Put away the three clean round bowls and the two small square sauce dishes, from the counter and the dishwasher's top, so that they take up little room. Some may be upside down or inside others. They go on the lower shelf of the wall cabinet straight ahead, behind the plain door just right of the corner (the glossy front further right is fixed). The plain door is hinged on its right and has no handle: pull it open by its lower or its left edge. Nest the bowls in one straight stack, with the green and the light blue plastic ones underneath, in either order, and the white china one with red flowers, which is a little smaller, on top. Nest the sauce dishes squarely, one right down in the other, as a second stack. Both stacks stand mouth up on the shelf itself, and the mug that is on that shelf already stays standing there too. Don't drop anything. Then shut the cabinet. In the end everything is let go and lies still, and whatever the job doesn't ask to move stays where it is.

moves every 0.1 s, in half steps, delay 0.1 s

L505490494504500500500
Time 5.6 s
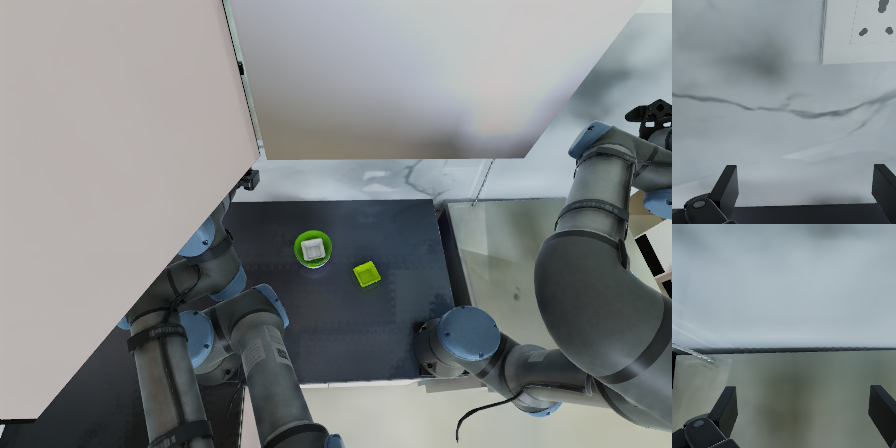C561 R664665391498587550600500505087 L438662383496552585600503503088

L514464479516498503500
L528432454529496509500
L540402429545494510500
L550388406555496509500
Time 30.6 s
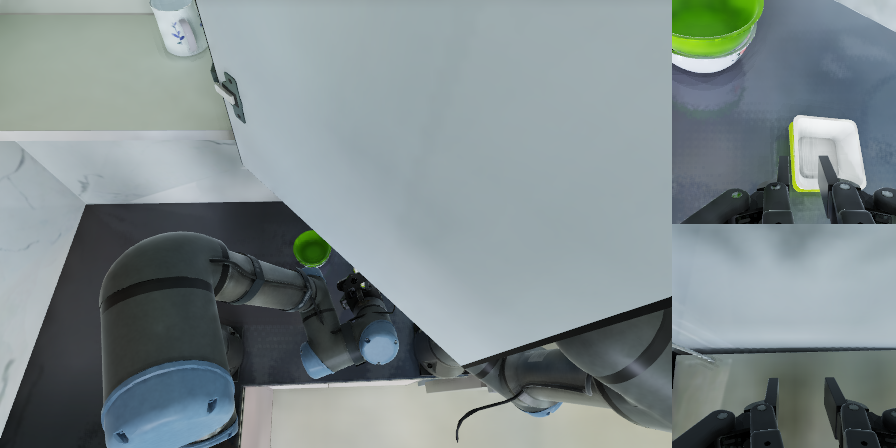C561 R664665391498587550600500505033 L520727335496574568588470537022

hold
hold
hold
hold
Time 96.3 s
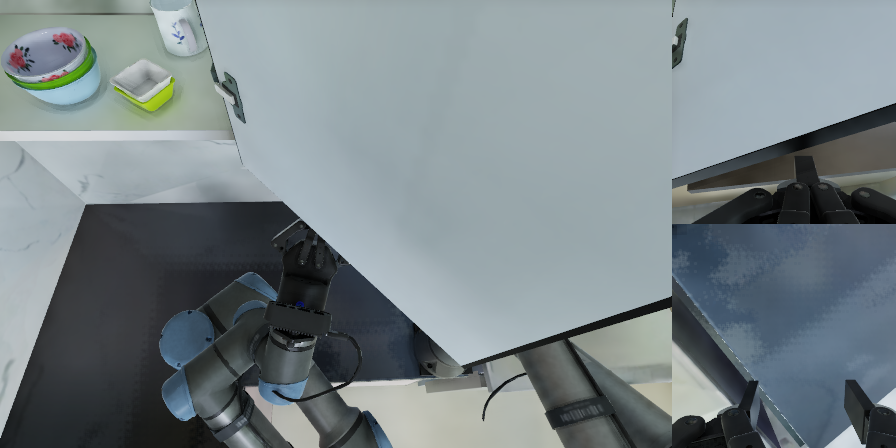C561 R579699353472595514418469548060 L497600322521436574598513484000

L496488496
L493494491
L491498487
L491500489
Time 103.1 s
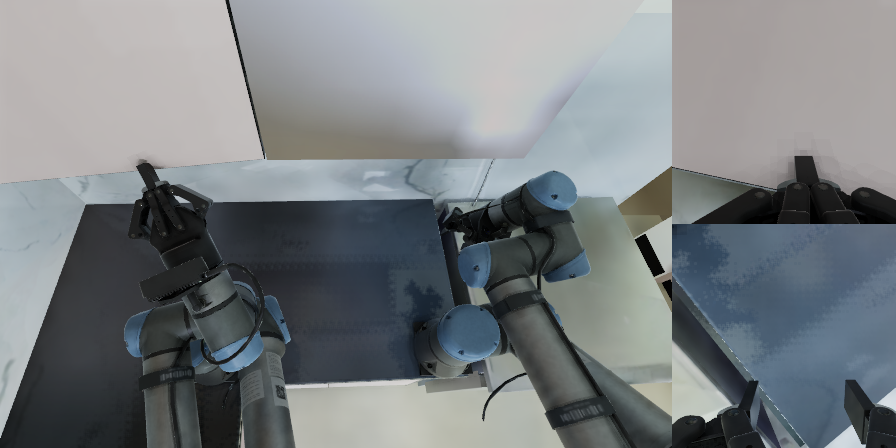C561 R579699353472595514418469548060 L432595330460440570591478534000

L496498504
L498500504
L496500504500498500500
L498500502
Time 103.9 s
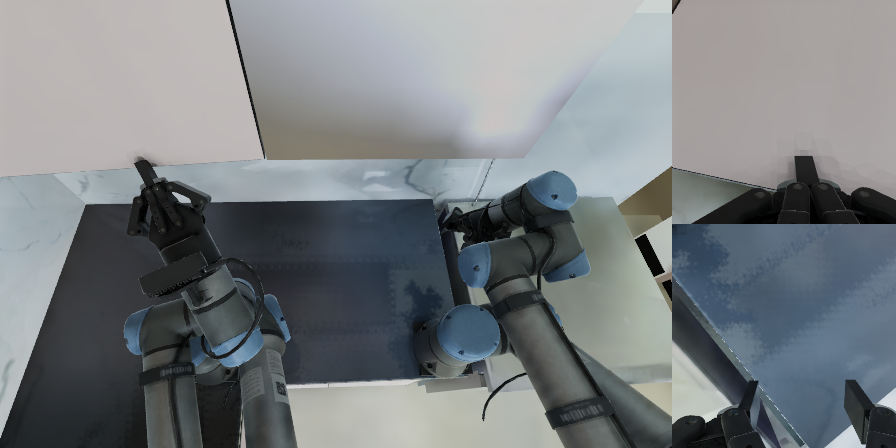C561 R579699353472595514418469548060 L431595331458441569591478536000

L496498502
L498498502
hold
hold
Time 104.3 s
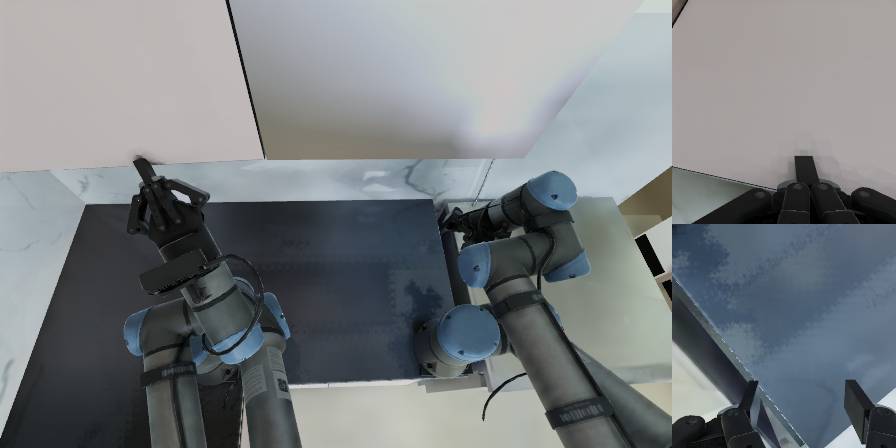C561 R579699353472595514418469548060 L430594332457441569590477537000

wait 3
L500500502
L499498506
L497498506
L497498506
L497498506
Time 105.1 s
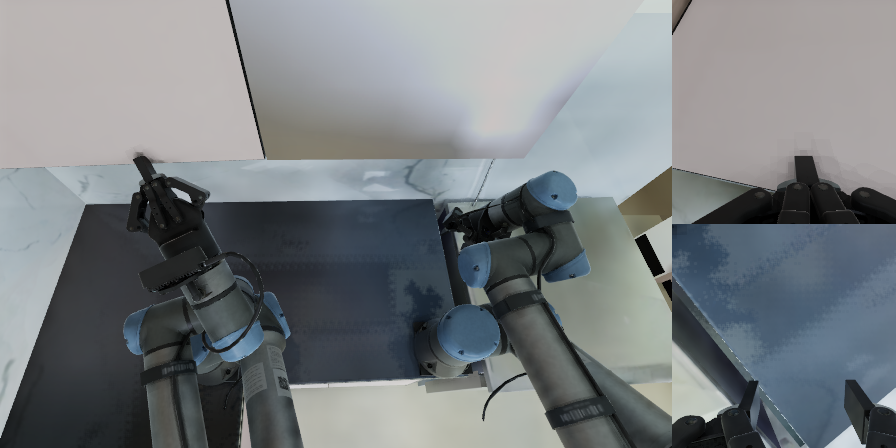C561 R579699353472595514418469548060 L430594333458441569590477536000

L499496506
L499498506
L499498506
L500498504
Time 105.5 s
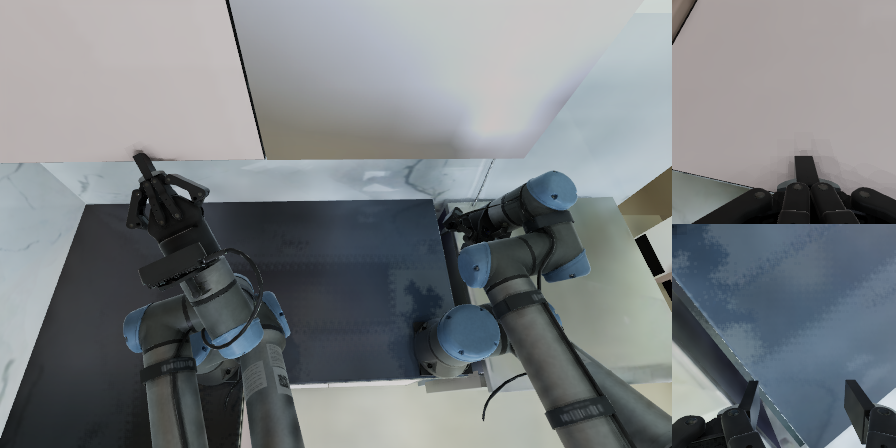C561 R579699353472595514418469548060 L430594334458441569590477536000

L498498504
L498498502
L498498502
hold
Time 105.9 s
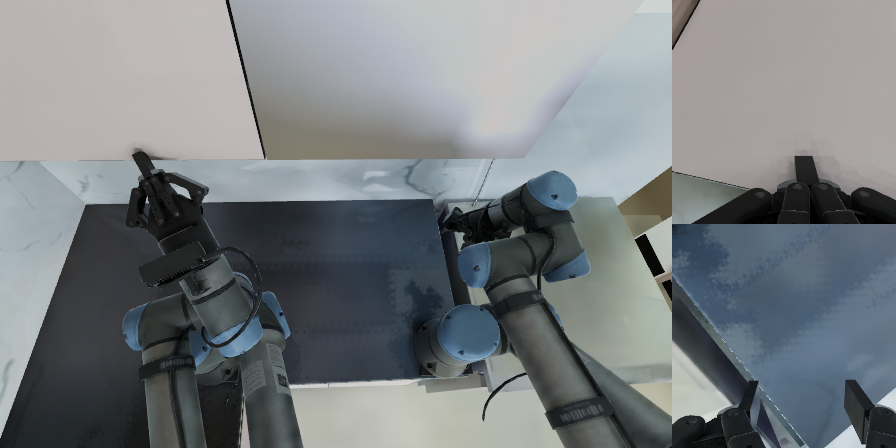C561 R579699353472595514418469548060 L429594334458441568590477536000

L500498502
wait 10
L502502502
hold
hold
L500500500
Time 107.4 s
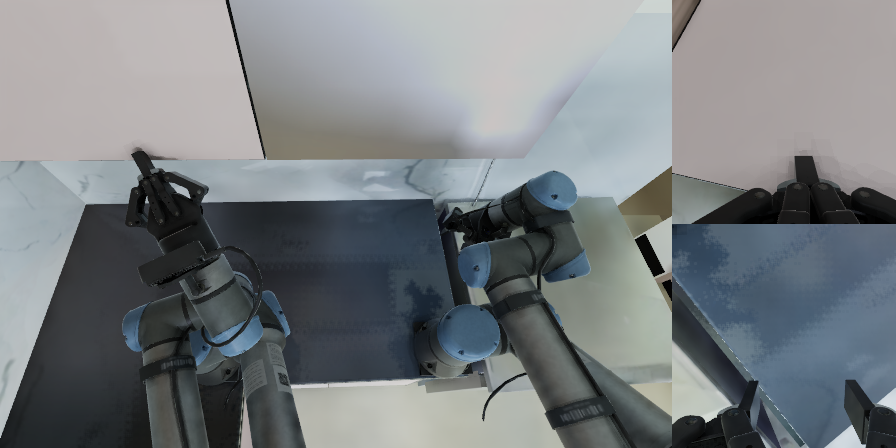C561 R579699353472595514418469548060 L429593334457441568590477537000

hold
L498500498
hold
hold
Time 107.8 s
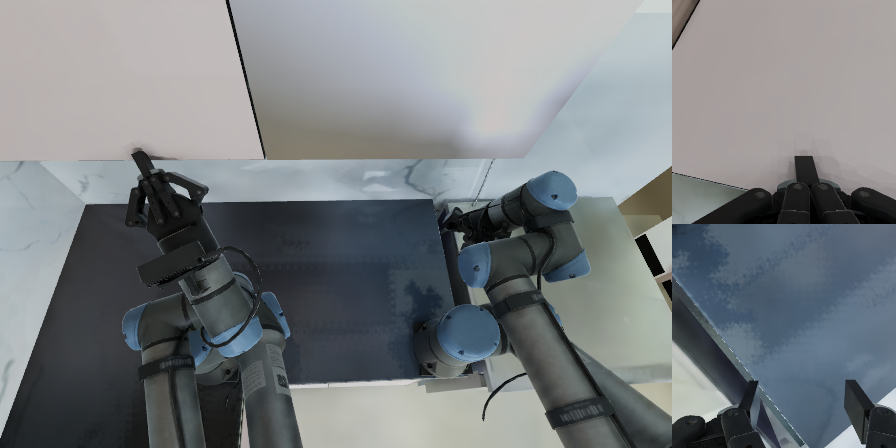C561 R579699353472595514418469548060 L429594334458441569590477536000

hold
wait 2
L504508478
L505528440
L503540426
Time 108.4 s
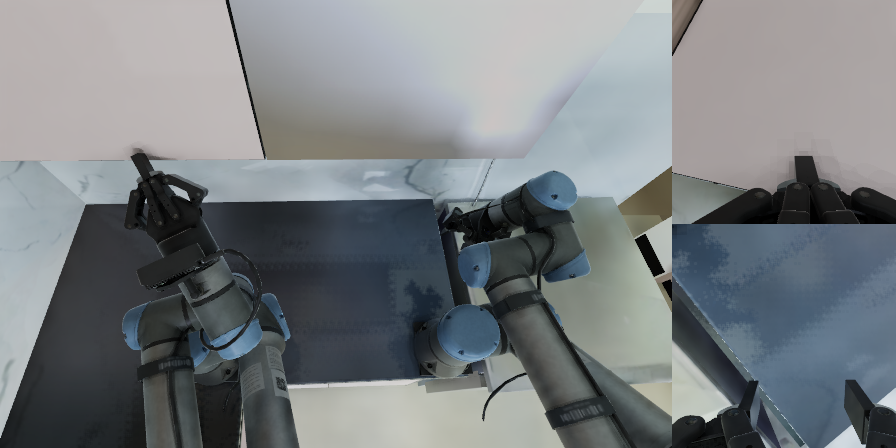C561 R579699353472595514418469548060 L429594331457441568590477537000

L498528454
L497510488
hold
hold
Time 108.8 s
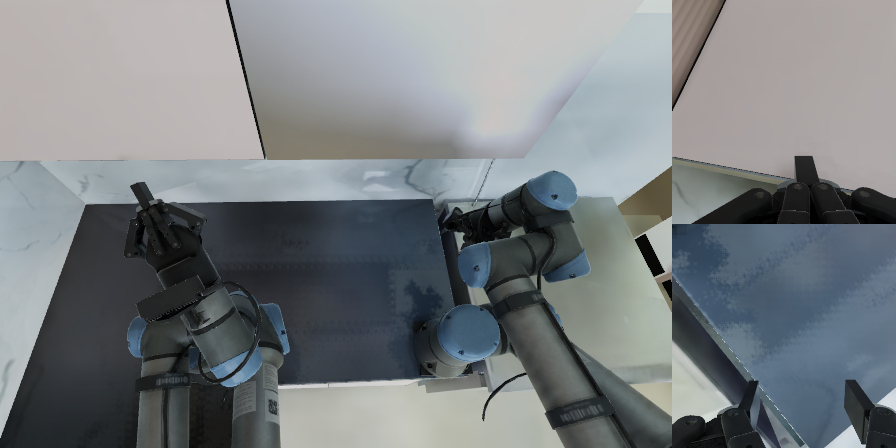C561 R579699353472595514418469548060 L429598324458441568590477536000

hold
hold
L500502500500500500540
L500502500500500500540
L500502500500500500540
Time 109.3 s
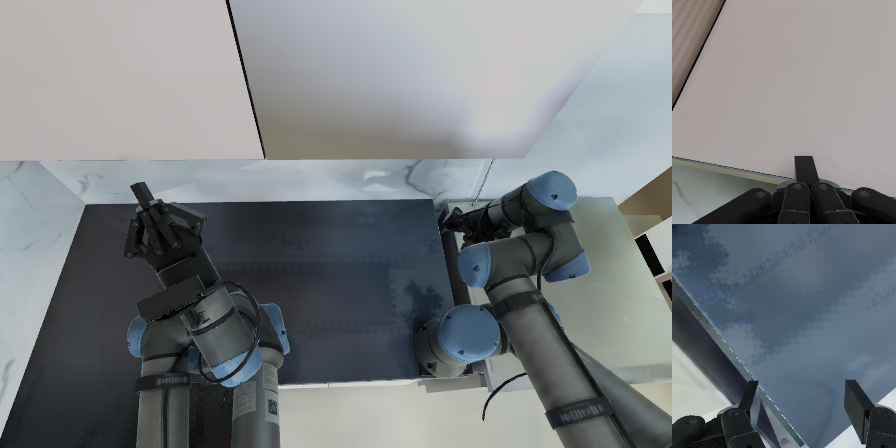C561 R579699353472595514418469548060 L429598324458441569590477536007

L500500500500500500540
L500500500500500500534
L500500500500500500521
L500500500500500500508
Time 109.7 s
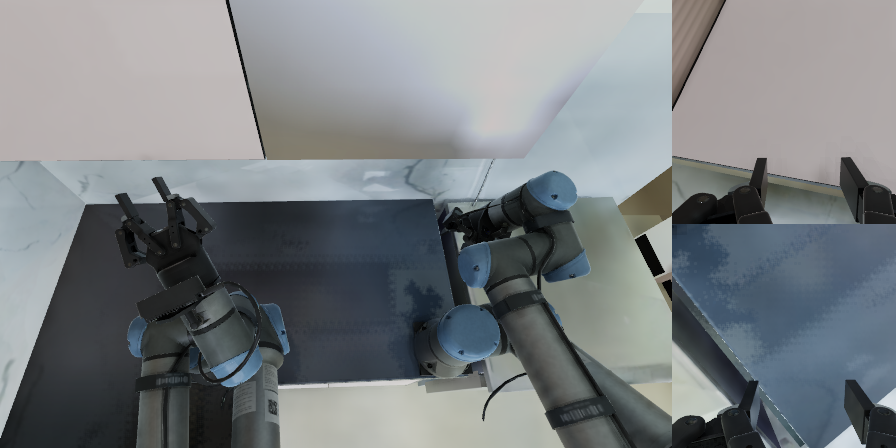C561 R579699353472595514418469548060 L429598324458441568590477536055

hold
hold
hold
hold
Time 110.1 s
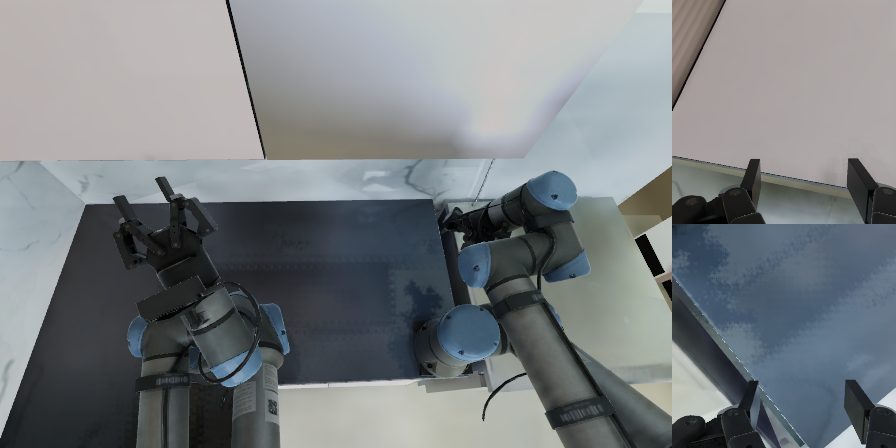C561 R579699353472595514418469548060 L429598324458441568590477536060

hold
hold
hold
hold
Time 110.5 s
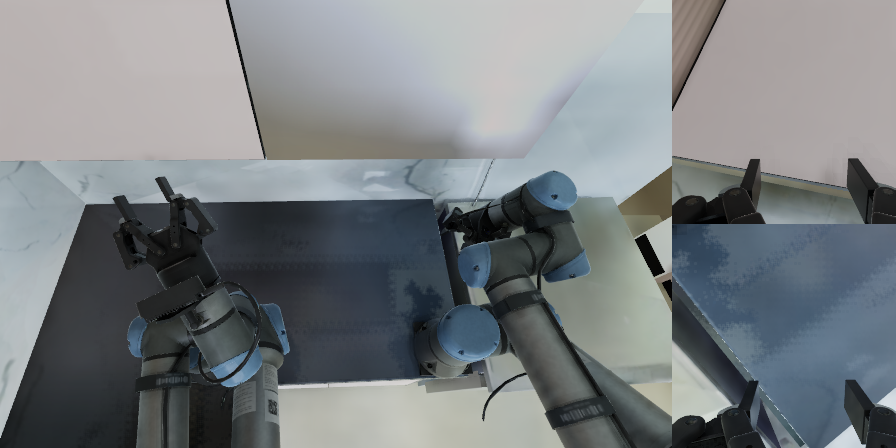C561 R579699353472595514418469548060 L429598324458441568590477536060

hold
hold
hold
hold
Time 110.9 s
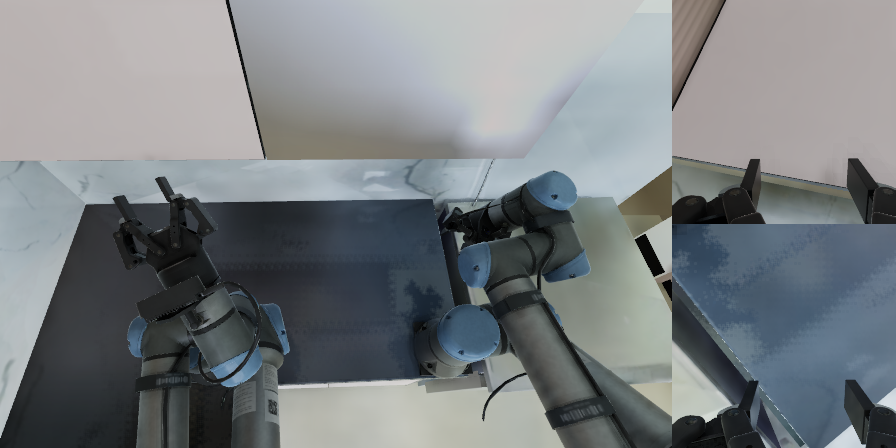C561 R579699353472595514418469548060 L429598324458441568590477536060

hold
hold
hold
hold
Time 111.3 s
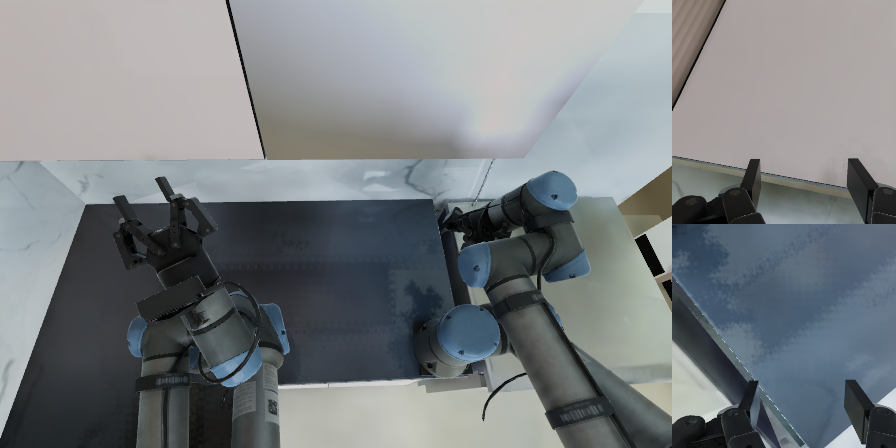C561 R579699353472595514418469548060 L429598324458441568590477536060

done
